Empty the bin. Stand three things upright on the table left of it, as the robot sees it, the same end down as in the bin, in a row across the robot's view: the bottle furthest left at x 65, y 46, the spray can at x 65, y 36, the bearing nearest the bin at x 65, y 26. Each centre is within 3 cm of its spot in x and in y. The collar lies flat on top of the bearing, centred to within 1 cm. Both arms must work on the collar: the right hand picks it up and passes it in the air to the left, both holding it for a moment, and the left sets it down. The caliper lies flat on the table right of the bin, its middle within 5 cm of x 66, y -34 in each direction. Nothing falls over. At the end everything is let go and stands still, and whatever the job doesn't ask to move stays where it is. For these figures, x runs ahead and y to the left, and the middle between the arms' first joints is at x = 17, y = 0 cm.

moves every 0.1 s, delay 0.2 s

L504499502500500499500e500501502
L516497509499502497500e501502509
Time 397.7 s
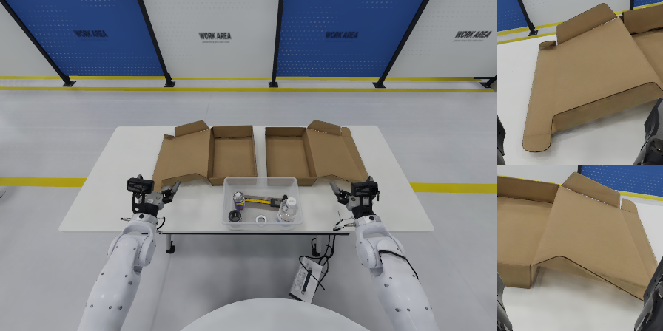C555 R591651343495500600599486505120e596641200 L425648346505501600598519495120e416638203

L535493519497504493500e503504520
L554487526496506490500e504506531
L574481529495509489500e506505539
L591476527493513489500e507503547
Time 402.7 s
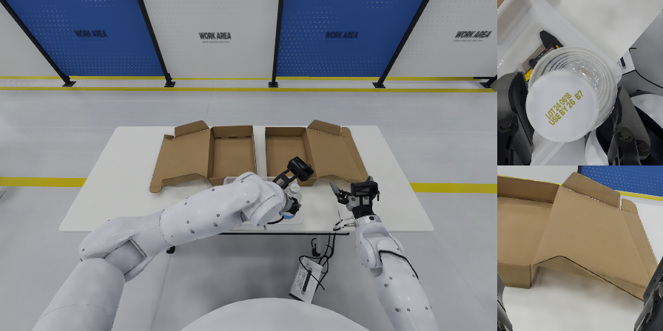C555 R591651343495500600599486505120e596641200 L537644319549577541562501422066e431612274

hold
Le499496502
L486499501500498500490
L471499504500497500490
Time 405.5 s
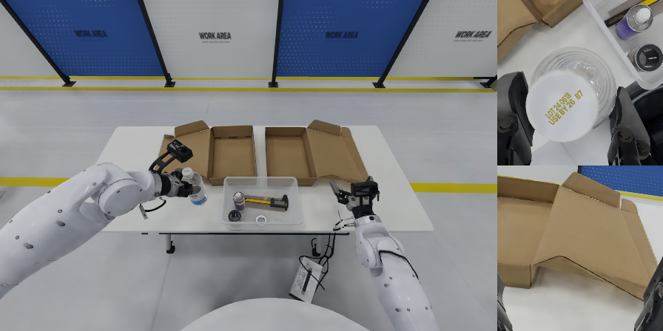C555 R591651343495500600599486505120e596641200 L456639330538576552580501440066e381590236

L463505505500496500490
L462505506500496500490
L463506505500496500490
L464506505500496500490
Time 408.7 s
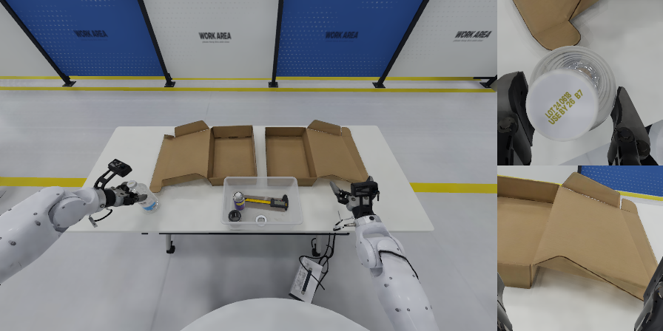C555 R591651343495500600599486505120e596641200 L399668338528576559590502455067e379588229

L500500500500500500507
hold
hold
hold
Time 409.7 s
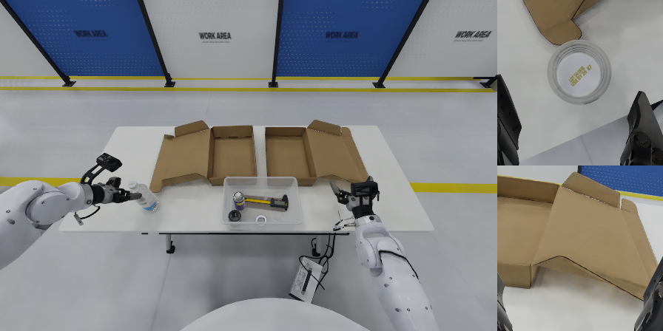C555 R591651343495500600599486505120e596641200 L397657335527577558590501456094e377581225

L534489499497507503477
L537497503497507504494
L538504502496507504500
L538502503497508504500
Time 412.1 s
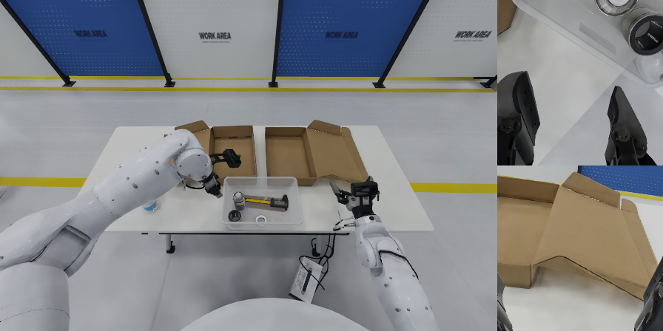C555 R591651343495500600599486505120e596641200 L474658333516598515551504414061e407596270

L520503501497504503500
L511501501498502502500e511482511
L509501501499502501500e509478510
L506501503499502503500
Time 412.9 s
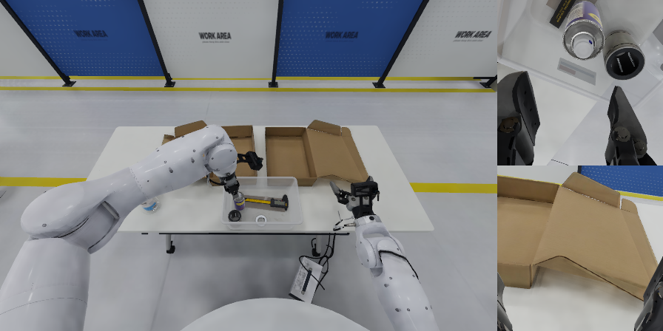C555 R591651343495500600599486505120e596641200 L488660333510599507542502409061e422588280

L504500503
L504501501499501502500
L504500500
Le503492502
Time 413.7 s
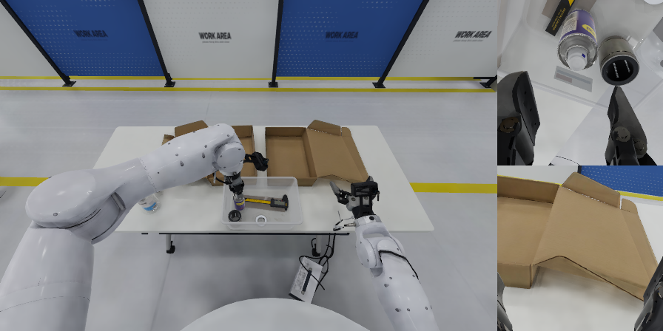C555 R591651343495500600599486505120e596641200 L491661334508600505539502408061e427582283

hold
L501511500
L503523500
L501527498
L499524498
L499521500e504501501
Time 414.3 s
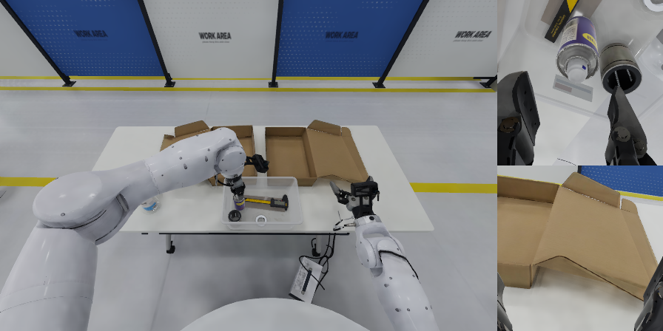C555 R591651343495500600599486505120e596641200 L492664334508599506539502408061e428583283

L499521499e505501501
L498518500
L498517500
L499514499
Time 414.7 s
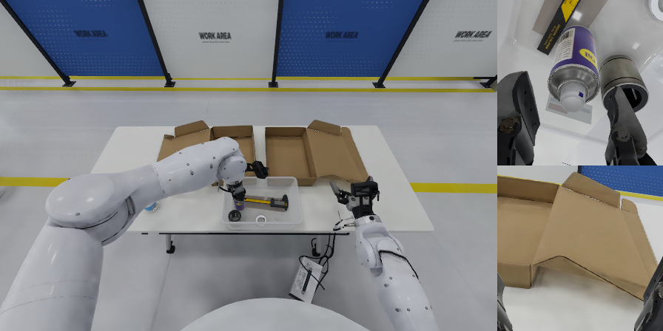C555 R591651343495500600599486505120e596641200 L492674334508600505540502408061e430586284

L499509499
L500504499500500500460
L500502499500500500460
L499501499500500500460
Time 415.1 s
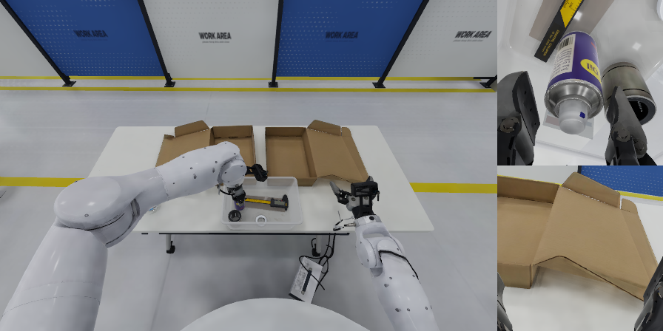C555 R591651343495500600599486505120e596641200 L492678334508600505540502408055e431588284

L499501499500501500460
L499501499500501500460
L500501499500500500460
L500486499
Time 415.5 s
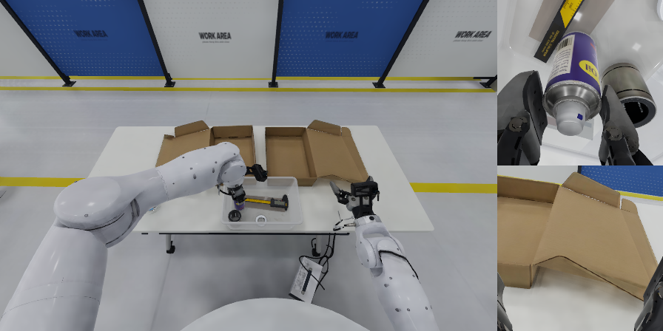C555 R591651343495500600599486505120e596641200 L492678334508600505540502408046e431587284

L500470499
L501454502
L502448502
L502446501
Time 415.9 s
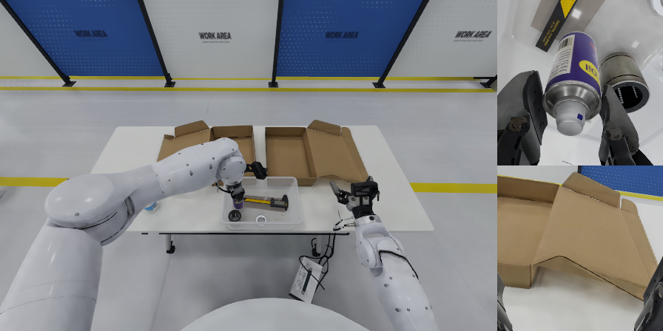C555 R591651343495500600599486505120e596641200 L491671333508600505540501408046e429584284

L502446501e496465500
L502467501e499474500
L499488502
L498502498
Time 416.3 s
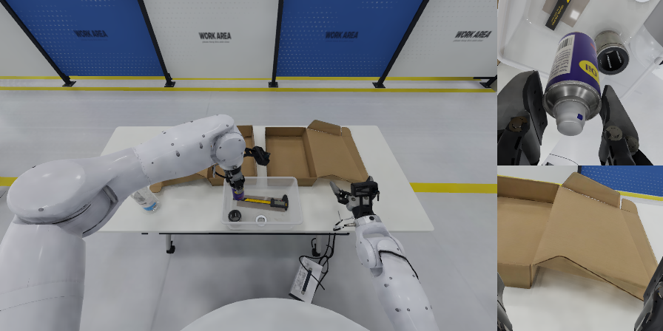C555 R591651343495500600599486505120e596641200 L492651334509599505540501408046e427574284

hold
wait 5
L489500500
L478500500
L468501501
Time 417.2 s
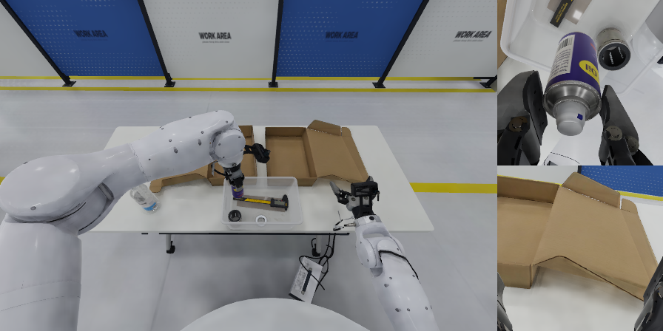C555 R591651343495500600599486505120e596641200 L492650334508600505540502408046e427572284

L467501501e480489491
L466501501e480487490
L465500501
L464501501
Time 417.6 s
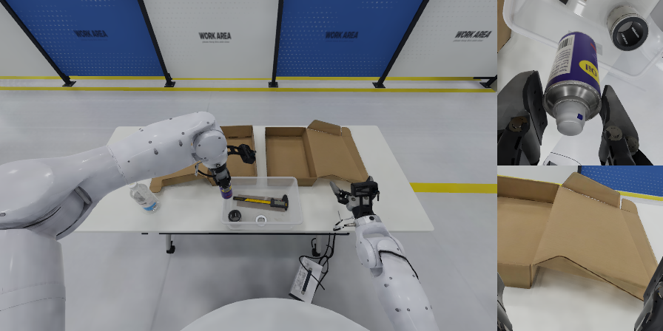C555 R591651343495500600599486505120e596641200 L481651334509599505540501408046e419571281

L465502501
L466503501
L466504501
L466505501e485495489
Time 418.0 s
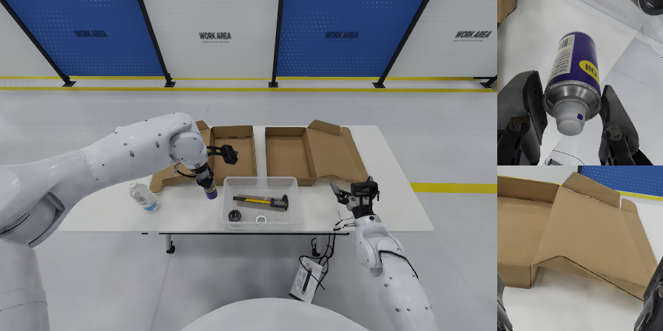C555 R591651343495500600599486505120e596641200 L466652334509600505540501408046e410569276

L466505501e486495489
L465506501
L465508501
L465510501
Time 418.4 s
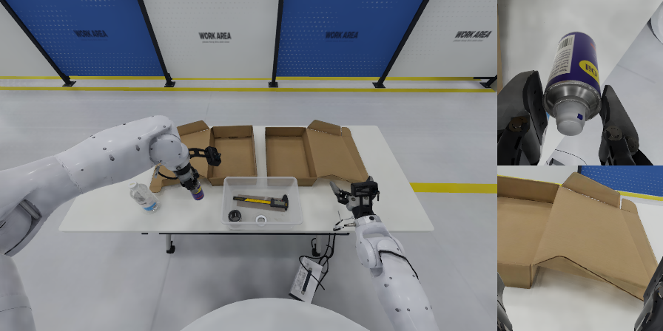C555 R591651343495500600599486505120e596641200 L452654334509599505539501408046e403568271

L466512501
L467514501
L468516501
L470520501
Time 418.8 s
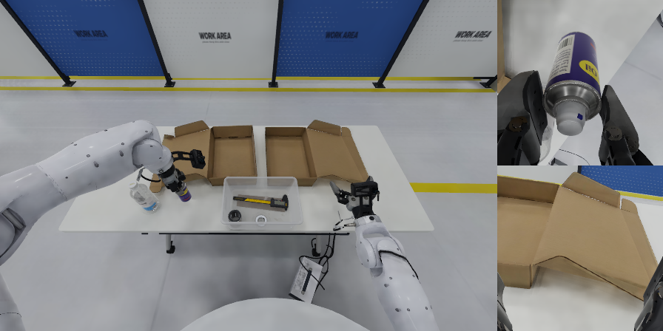C555 R591651343495500600599486505120e596641200 L441657334509599505539501408046e399569267

L472523501
L477524500
L482522499
L487519500
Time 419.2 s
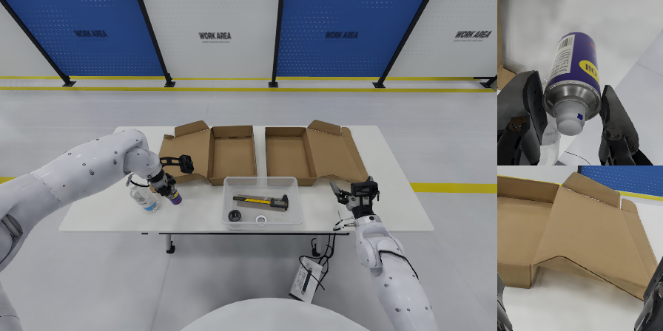C555 R591651343495500600599486505120e596641200 L429666335509599506539502408046e396573265

L492511500
L495509500
L498510501
L497511500
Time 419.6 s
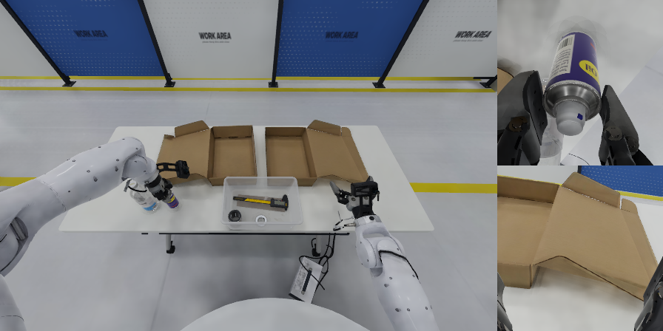C555 R591651343495500600599486505120e596641200 L424673334509599505540501408046e396576265

L497509500
L497507501
L498507501
L498508500
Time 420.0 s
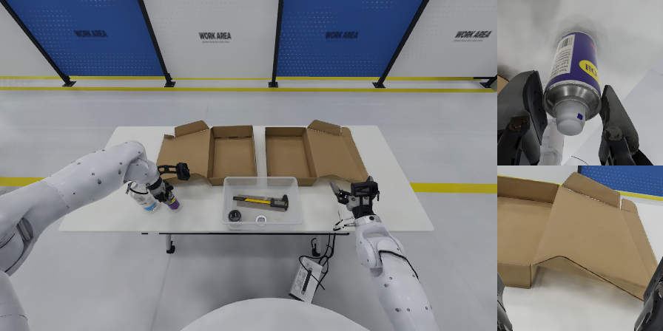C555 R591651343495500600599486505120e596641200 L424676334509599505540501408046e397577266

L497507500
L497504500
L498501501
hold
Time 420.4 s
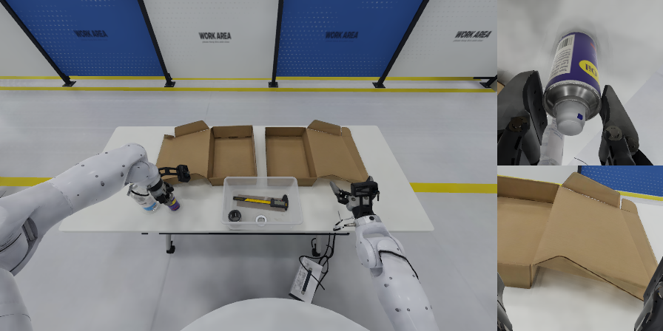C555 R591651343495500600599486505120e596641200 L423679334509599505540501408046e398579266

hold
L499500500500501501515
L499500500500501501515
L499500500500500500513
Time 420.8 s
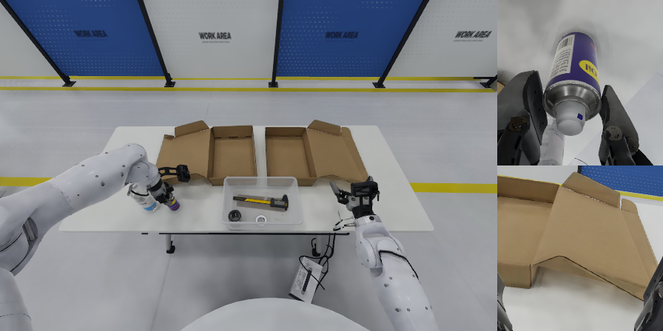C555 R591651343495500600599486505120e596641200 L423679334509599505540501408046e398579266

L500500500
hold
hold
hold
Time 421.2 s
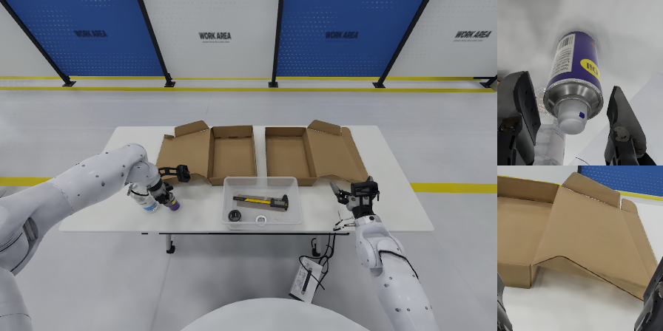C555 R591651343495500600599486505120e596641200 L423679334508600505539502408059e397578266

L500482501
L500464501
L510459501501499500500
L521464499
L530480495500499500500
L533491495501497500500
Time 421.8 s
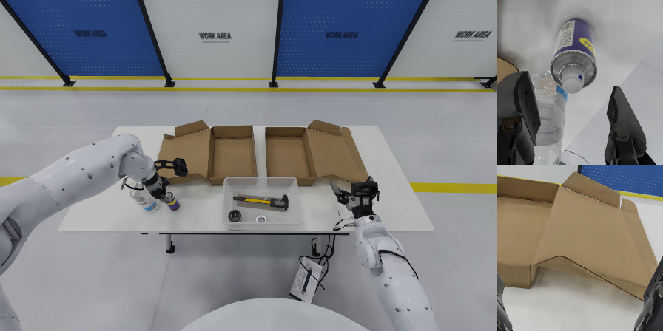C555 R591651343495500600599486505120e596641200 L425668334508600505541501409059e396574264

L536498492500497500500
L536498492500498500500
L536498493500498500500
L536498493500498500500
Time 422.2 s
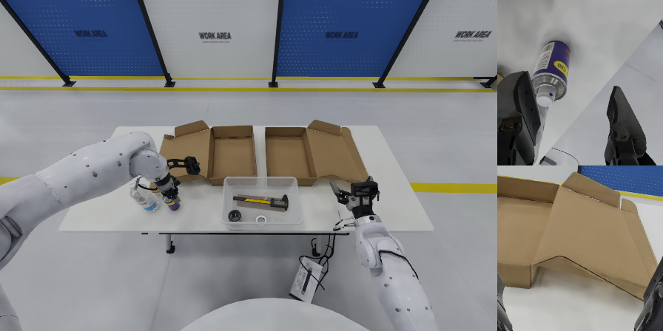C555 R591651343495500600599486505120e596641200 L437664331507600505546501411059e397572266

L536498493500497500500
L536499493500497500500
L536499492500498500500
L535499491500498500500
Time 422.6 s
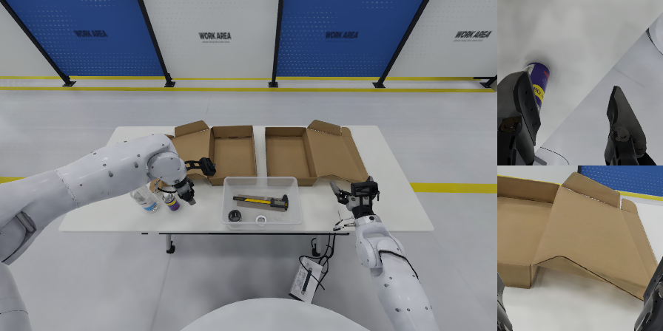C555 R591651343495500600599486505120e596641200 L451664329506600506550502413059e401572269

L535499492500497500500
L535500492499497500500
L536500492499498500500
L535499492500498500500
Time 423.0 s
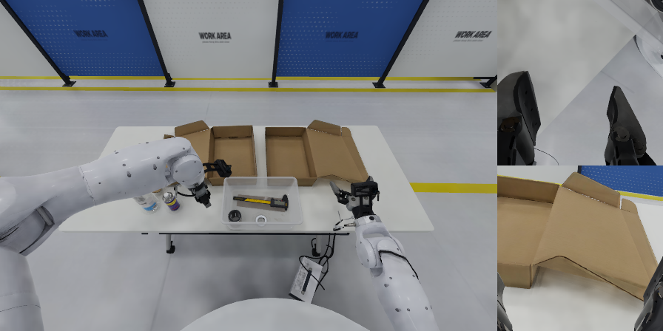C555 R591651343495500600599486505120e596641200 L464664326506600506554502416059e407572274

L535499492500497500500
L535499491500497500500
L534501492499497501500
L530503493498498502500
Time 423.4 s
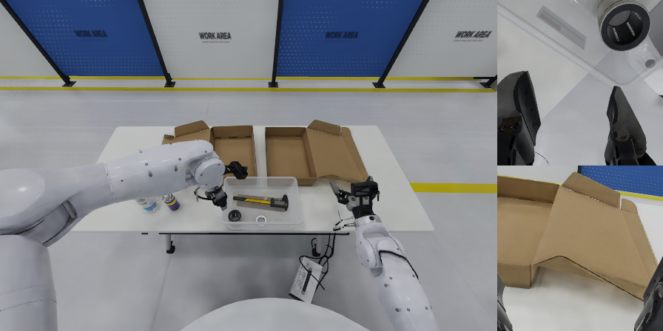C555 R591651343495500600599486505120e596641200 L478664323505600506558502419059e414573278

L521502496
L514506498496498505500
L510510498494498507500
L510511498495499507500
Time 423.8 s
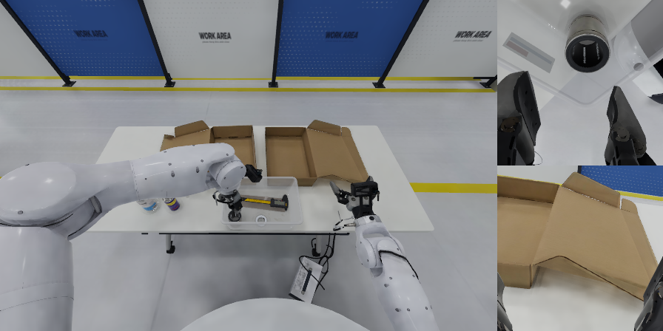C555 R591651343495500600599486505120e596641200 L488665320503600504560502420059e422574282

L504508499497499505500
L502507500497499505500e520495505
L499507500496499505500e521493504
L498506503497500506500
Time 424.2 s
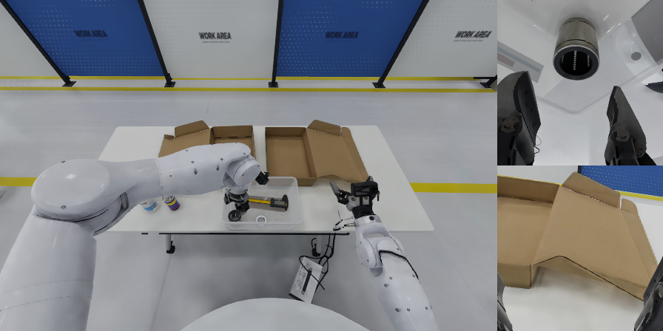C555 R591651343495500600599486505120e596641200 L492668319495600498561501421059e432576285

L497507503497500506500
L499508501496500505500
L499508500496500505500
L499504500498500503500e514496501
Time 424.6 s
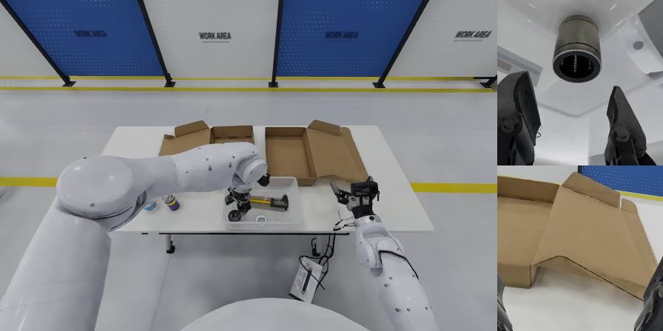C555 R591651343495500600599486505120e596641200 L491672319487599492561502421059e440575286

Le507493501
L497498503
hold
hold
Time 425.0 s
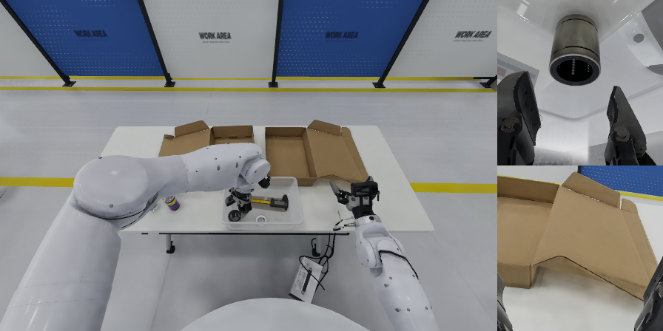C555 R591651343495500600599486505120e596641200 L491673319483598489561501421059e445576287

hold
L500513500500500500507
L500526500500500500507
L497530496
L495525496
L492515494
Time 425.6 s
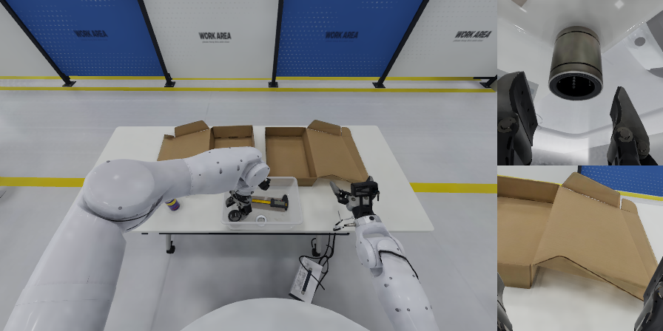C555 R591651343495500600599486505120e596641200 L491678319484598489561501421065e446578287

L490509492e495495500
L493503494500500500460e498493501
L495500498500500501460
L499500499500500501460
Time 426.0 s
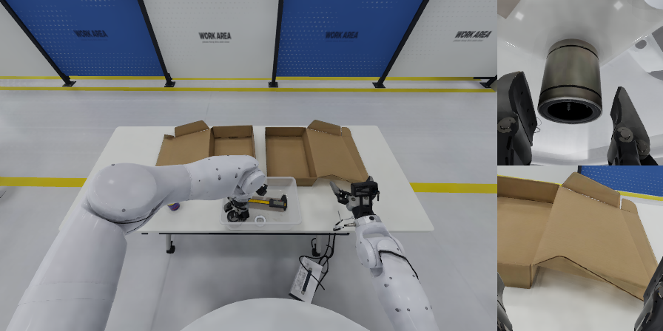C555 R591651343495500600599486505120e596641200 L489685317484598489561501421060e445580287

L500500500500500500460
L500500500500500500460
L500485500
L500470500
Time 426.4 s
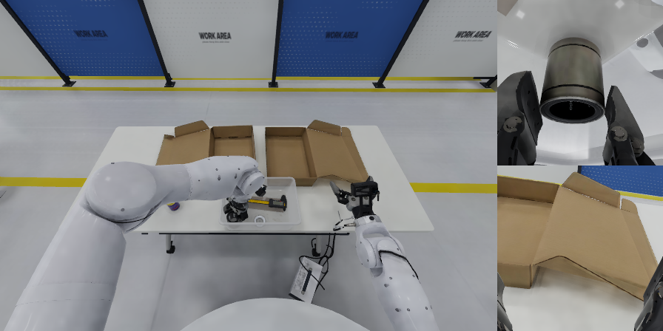C555 R591651343495500600599486505120e596641200 L488685317483598489561501421056e445579287

L501454502
L502448501
L503446501
L503446501e496461495
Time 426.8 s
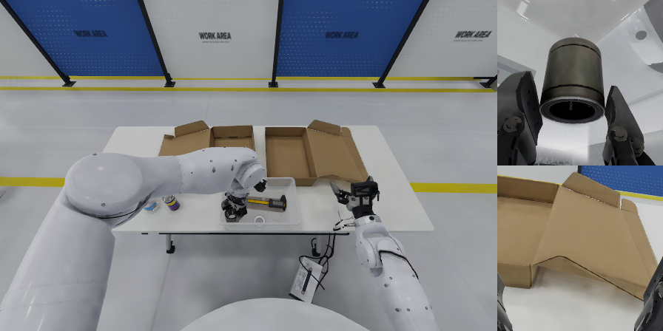C555 R591651343495500600599486505120e596641200 L487673316483598488561501421056e442572286

L503467501e500473496
L499487502
L498500499
hold
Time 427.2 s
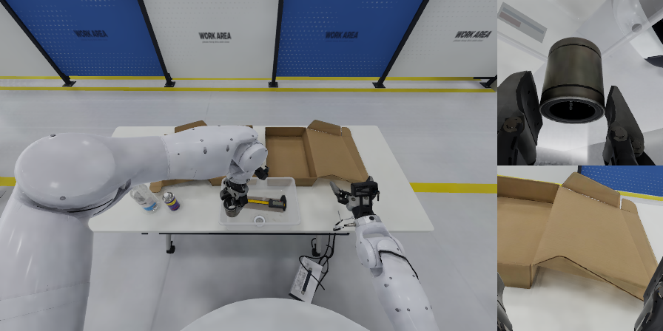C555 R591651343495500600599486505120e596641200 L488657317484598489561501421056e440560285

hold
hold
R489500498494498500460 L489500505500501500490
R477500496489497500460 L477500510500503499490
R467495494486496500460 L468501513501503499490
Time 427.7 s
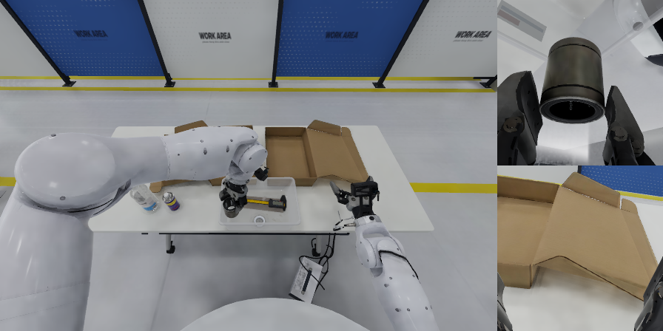C555 R591651343495500600599486505120e596641200 L488657317483598489561501421056e440560285

R464496493484495500471 L469501513501503499490e486490495
R463494493485494500482 L470502512501503500490e490490495
R464493494485495500492 L468502514501503500490
R464493495485495500500 L468505514501503500490
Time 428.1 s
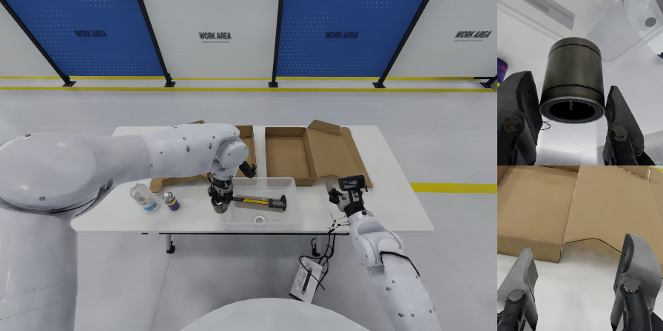C555 R578652340490525596598488514065e597641201 L476658322485598490557500418056e433559284

R463492495485495500500 L469507514502503499490
R463494494485495500500 L470511512501503499490
R462495494485495500500 L470513512500503500490
R463497493484496500500 L473518511501503500490e495506500
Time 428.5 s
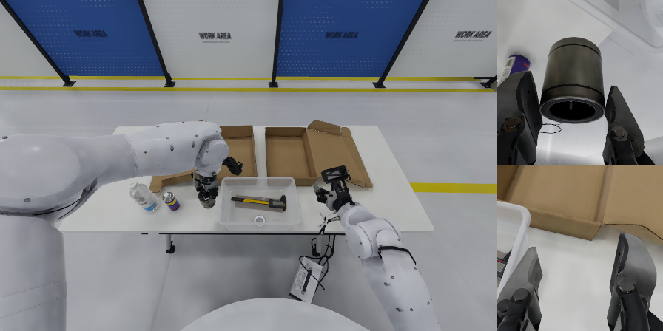C555 R565652337484547587597492522060e597642210 L464660327485599492552501415056e428559282

R464497492484496499500 L475520511501502499490
R464499491484497498500 L477524508500502500490
R465502491484498497500 L479527508
R465505489484498497500 L486530505500501500490
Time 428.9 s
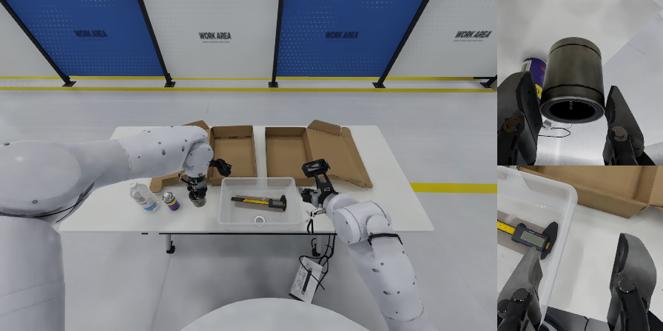C555 R551653333481567572596497528060e593642224 L454667331486599494548501412056e426562282

R467507488484498496500e545457563 L490532504
R468509487484499495500e565432577 L496529502
R481512488485500490500e545425575 L498526501
R477512487485499490500 L499517501
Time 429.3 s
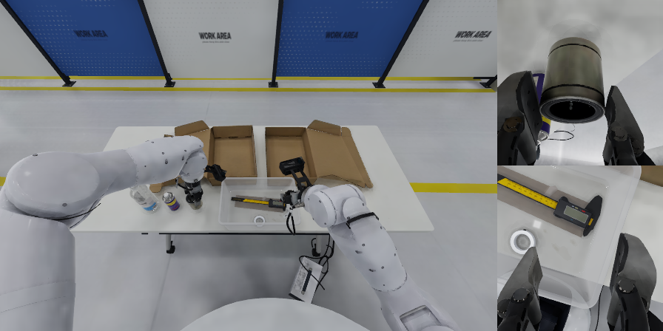C555 R536655327480583553595503530060e595635242 L449679333486599494547501412056e426569283

R476511489485499491500 L499511500
R474511489485499492500 L499504501501500500514
R475511489485499493500 L500501501501500500512
R474512492487500494500 L500500500500500500510
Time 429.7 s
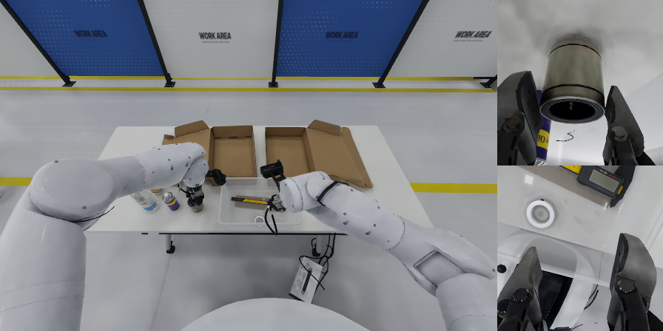C555 R525660320489594531595501531060e601612266 L449685333486599494547501412056e428574284

R473513497489501494500
R478520499488505495500 L501489500
R486527502487509496500 L503478501
R495530502489511496500 L505469503
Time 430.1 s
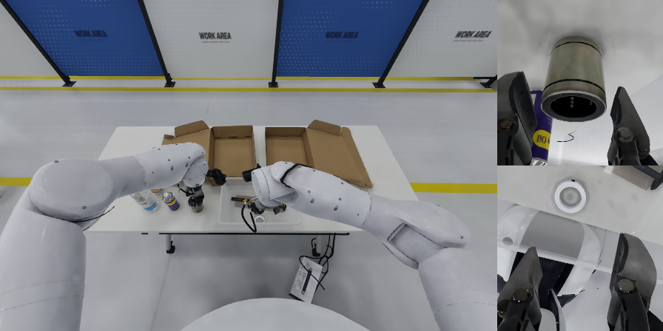C555 R514665316496599512595500531060e588603277 L448684333486599494547501412066e428573284

R500526500491510497500e482498504 L506470502
R502522499492508498500e487495504 L505474502e492489496
R504511504497505497500 L504485500e493496497
R502509502 L504489500
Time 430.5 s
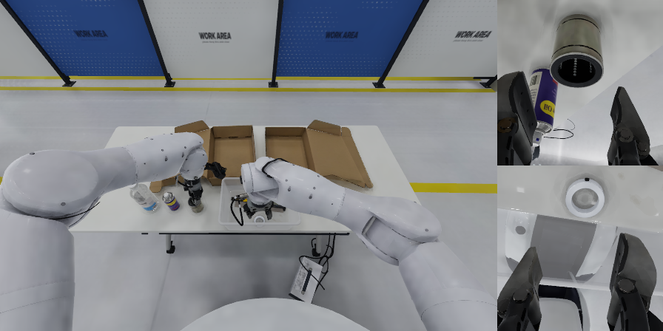C555 R510675315500600497598501518060e578603279 L449674334486599494547501412066e426567283

R500510500 L503488500
R500512500 L503487501
R500510499e498493503 L503489501
R500508499e499490504 L503491500
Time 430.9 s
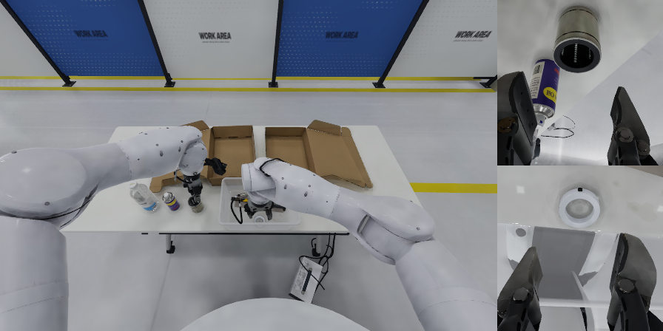C555 R511679316501600496599499515060e576603279 L450668335486599494547501412066e424565282

R503506503 L502492500
R501507502 L502493499
R500507500 L502493499
R500507499 L503494500
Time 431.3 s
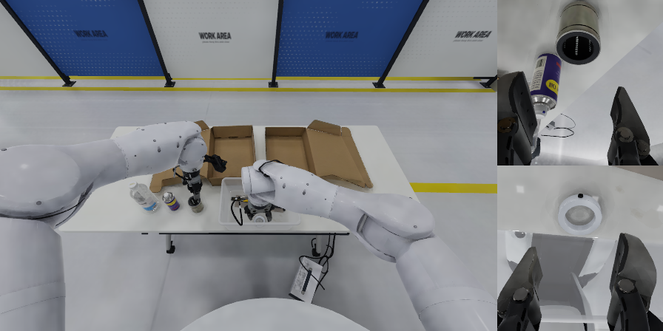C555 R511682316502600496599499515060e575601280 L450665335486599494547502412066e424563282

R500504499e499494502 L502496500
Re499493503 L502499500
R502499502 L501500499
hold
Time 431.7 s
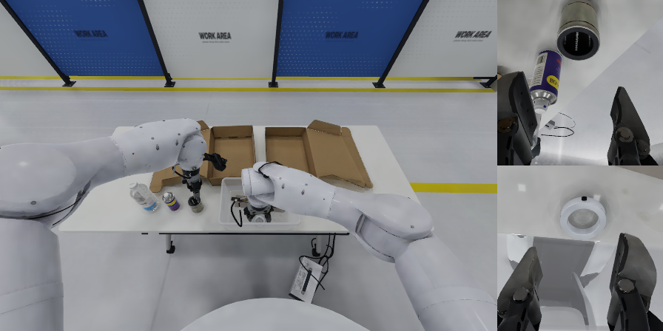C555 R511684316501600495599500514060e575601280 L451663335486599494547502412066e424562282

hold
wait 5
R501510500
R503520500
R503524499
